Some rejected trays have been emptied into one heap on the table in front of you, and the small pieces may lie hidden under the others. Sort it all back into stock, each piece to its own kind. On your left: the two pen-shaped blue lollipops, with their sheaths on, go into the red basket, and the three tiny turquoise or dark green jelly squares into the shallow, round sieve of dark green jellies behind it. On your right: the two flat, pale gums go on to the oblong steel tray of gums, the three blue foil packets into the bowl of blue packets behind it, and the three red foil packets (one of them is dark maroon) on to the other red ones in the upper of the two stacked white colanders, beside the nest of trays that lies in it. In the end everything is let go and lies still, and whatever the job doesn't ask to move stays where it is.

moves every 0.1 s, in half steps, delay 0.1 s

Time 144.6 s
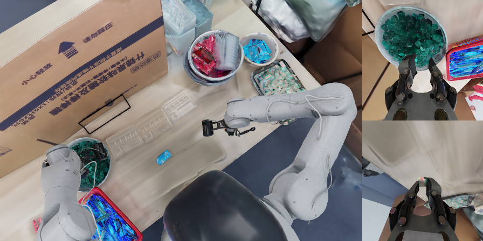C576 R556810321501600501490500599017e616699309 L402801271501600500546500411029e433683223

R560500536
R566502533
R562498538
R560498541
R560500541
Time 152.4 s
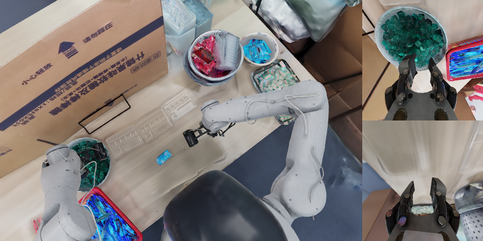C576 R528810315501600501452500588041e596707317 L402801271501600500546500411029e433683223

R434502462500490500500
R432502463500490500500
R432502463500490500500
R434502464500490500500
R434502462499490502500e441526495
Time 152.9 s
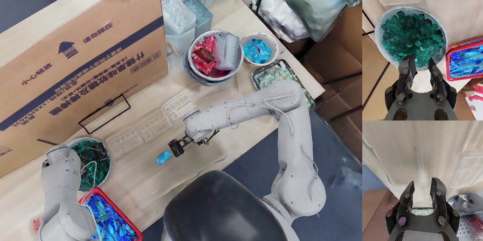C576 R513811306501600501445500584041e580710318 L402801271501600500546500411029e433683223

R434504462499492502500e443530492
R434504462497492500500
R434504462500490500500
R434504462500490500500
R435508460500490500500
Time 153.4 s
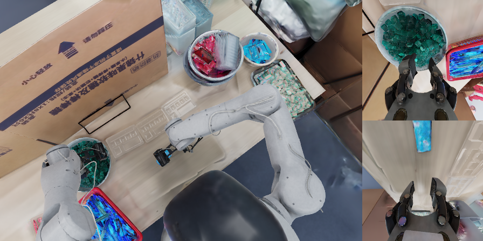C576 R497812298501600501439500579041e566714316 L402801271501600500546500411029e433683223

R437510464500490500500
R460506474499494502500
R467510477499496502500e474520485
R467516480
R469516478498496499500
